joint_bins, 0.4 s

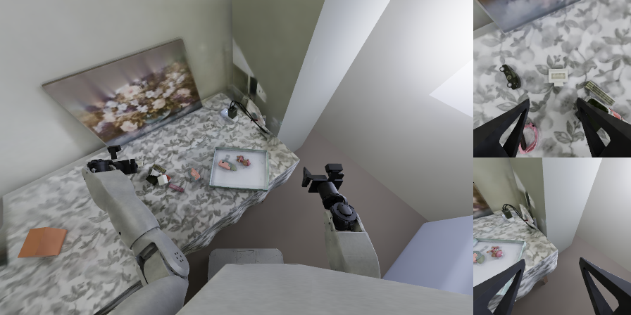R joints 30 -4 -4 125 -4 -27 0, 449 -259 220, 93 -2 -36, -2 -100 2, 89. L joints 12 2 45 -84 -55 49 56, 525 596 87, 48 13 -87, 21 -98 -3, 79. Torso joints -213. Base. Head 0 60. Camera 161 60 825, 50 0 -87, 0 -100 0

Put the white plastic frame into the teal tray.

128 128 128 128 128 128 128 252 134 122 127 136 126 124 126 228 128 128 128 128 128 128
